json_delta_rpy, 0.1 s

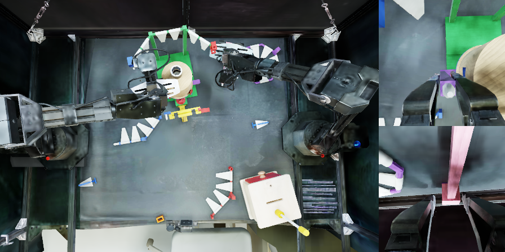R 375 -176 26, 58 -11 -80, 16 99 -1, 37. L 189 106 126, 53 11 -84, 20 -98 0, 14. Camera -20 6 857, 9 -2 -100, -1 -100 2

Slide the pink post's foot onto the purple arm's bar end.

{"right": {"position": {"x": 0.5, "y": -0.2, "z": 0.1}, "grip": 0.61}, "left": {"grip": 0.22}}
